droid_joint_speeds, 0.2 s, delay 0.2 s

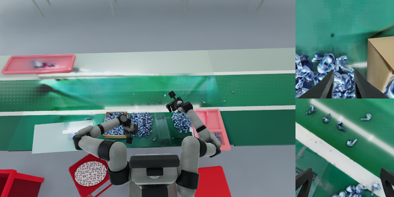R joints -13 39 -17 -115 29 61 -14, 527 -169 132, 52 33 -79, 55 -84 1, 88. L joints -46 52 -72 -105 -63 -40 -59, 334 158 45, 3 11 -99, 11 99 11, 25. Camera -118 13 1260, 53 0 -85, -3 -100 -2

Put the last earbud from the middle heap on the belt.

[0.00, 0.00, 0.00, 0.00, 0.00, 0.00, 0.00, 0.02, 0.07, -0.05, 0.00, 0.06, -0.15, 0.00, 0.08, 0.73]
